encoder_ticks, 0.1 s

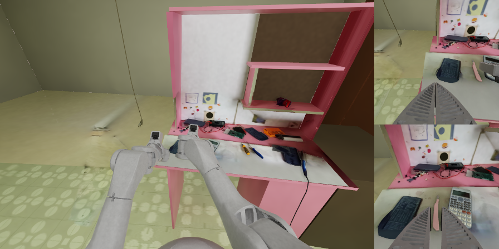R joints -49 17 -21 -81 20 -43 -50, 576 -30 70, 79 -16 -59, -21 -98 0, 24. L joints 66 -1 9 -119 -5 69 8, 508 142 78, 80 -7 -59, -8 -100 0, 0. Base. Camera -117 26 607, 86 -1 -50, -1 -100 0
1489,2240,1812,1128,2280,1556,1482,24,2802,2031,2145,689,1994,2839,2141,0,0,0,2048

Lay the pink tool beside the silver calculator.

done
